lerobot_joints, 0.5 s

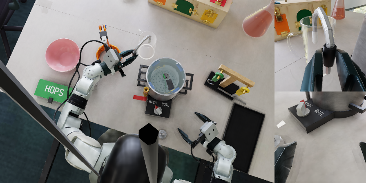R joints 4 -41 -2 -10 23 8 62, 219 -126 40, 36 86 -36, 90 -43 -11, 82. L joints -18 38 0 4 -33 9 -35, 366 152 101, 79 -61 -8, -61 -79 -1, 16. Camera 87 24 936, 18 7 -98, 38 -92 0
{"right_j1.pos": 4.3, "right_j2.pos": -41.0, "right_j3.pos": -2.1, "right_j4.pos": -9.7, "right_j5.pos": 23.5, "right_j6.pos": 7.6, "right_j7.pos": 62.2, "right_grip.pos": 100, "left_j1.pos": -18.5, "left_j2.pos": 38.1, "left_j3.pos": -0.3, "left_j4.pos": 3.9, "left_j5.pos": -32.8, "left_j6.pos": 8.6, "left_j7.pos": -35.2, "left_grip.pos": 19}

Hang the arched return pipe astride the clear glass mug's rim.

{"right_j1.pos": 4.3, "right_j2.pos": -41.0, "right_j3.pos": -2.1, "right_j4.pos": -9.7, "right_j5.pos": 23.5, "right_j6.pos": 7.6, "right_j7.pos": 62.2, "right_grip.pos": 100, "left_j1.pos": -18.2, "left_j2.pos": 36.6, "left_j3.pos": -1.2, "left_j4.pos": 6.8, "left_j5.pos": -31.6, "left_j6.pos": 5.9, "left_j7.pos": -36.3, "left_grip.pos": 37}
